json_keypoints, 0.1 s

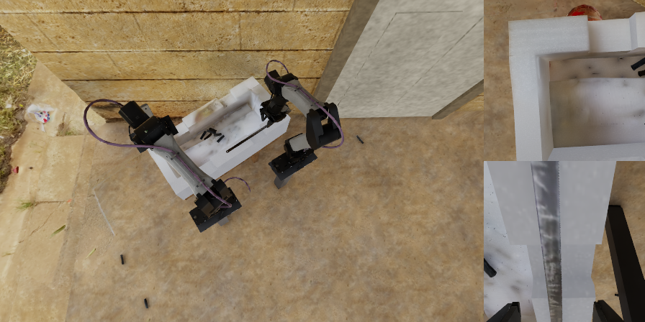R 177 -175 567, -1 34 -94, -100 -5 -1, 32. L 276 251 759, 47 -1 -88, -2 -100 1, 90. Camera -211 201 1585, 27 -17 -95, -54 -84 0
{"right": {"points": [178.6, -215.8, 679.8, 203.1, -173.9, 567.0, 151.4, -176.6, 566.7]}, "left": {"points": [219.0, 252.5, 864.9, 274.6, 196.0, 759.5, 276.6, 305.5, 758.8]}}

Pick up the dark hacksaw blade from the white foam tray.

{"right": {"points": [178.8, -205.3, 672.9, 204.8, -161.1, 561.3, 152.9, -162.9, 560.6]}, "left": {"points": [219.0, 252.5, 865.0, 274.6, 196.0, 759.6, 276.6, 305.5, 758.8]}}
